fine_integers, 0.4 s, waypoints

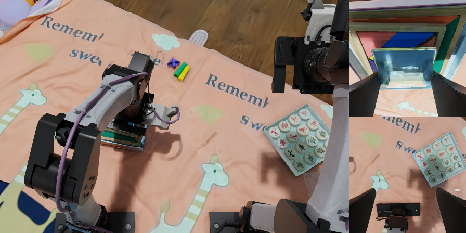R 275 -252 326, 46 -2 -89, -2 -100 1, 87. L 304 149 54, 1 6 -100, -98 21 0, 70. Camera 5 10 879, 34 -2 -94, -1 -100 2
27548,-25163,32562,30394,-261,7435,8700,30385,14901,5406,-19505,24032,634,6956

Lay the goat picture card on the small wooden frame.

27565,-25157,32578,30392,-263,7453,8700,30622,13983,5900,-19043,23896,133,6632
